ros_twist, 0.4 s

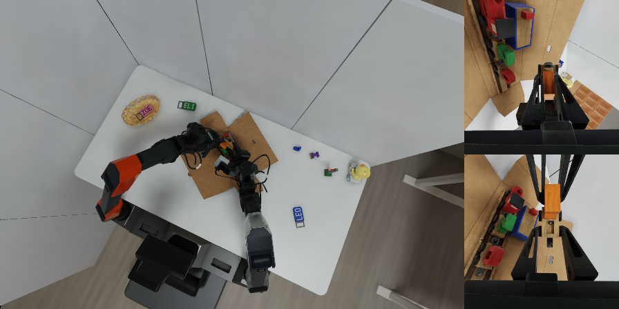R 440 -35 118, 67 63 -40, 65 -24 72, 29. L 435 9 136, 50 -57 -65, 65 -25 72, 13. Camera 224 -130 1103, 19 8 -98, 41 -91 0

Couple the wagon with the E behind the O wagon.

right_twist: {linear: {x: 0.000, y: -0.001, z: 0.000}, angular: {x: 0.00, y: 0.00, z: 0.00}}
right_gripper: {position: 0.018}
left_twist: {linear: {x: -0.005, y: -0.019, z: -0.005}, angular: {x: 0.00, y: 0.00, z: 0.00}}
left_gripper: {position: 0.000}
